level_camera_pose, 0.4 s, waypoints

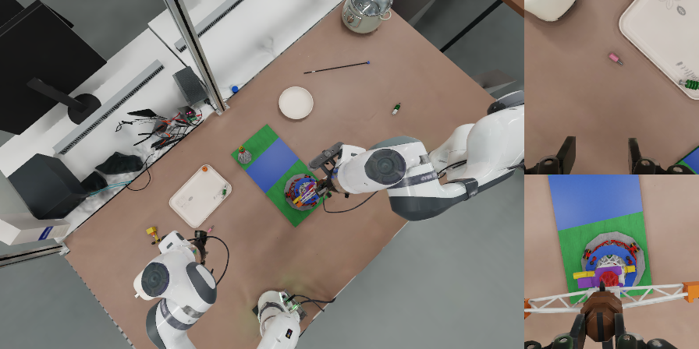R 222 742 66, -3 100 -2, 82 3 57, 26. L -218 837 -157, 4 100 1, 0 -1 100, 45. Camera 1181, 0 99 14, 100 0 0
R555686266497600498582503557026 L445709211504600501500499600045

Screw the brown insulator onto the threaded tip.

R555686266497600498587504548000 L445709211504600501500499600046
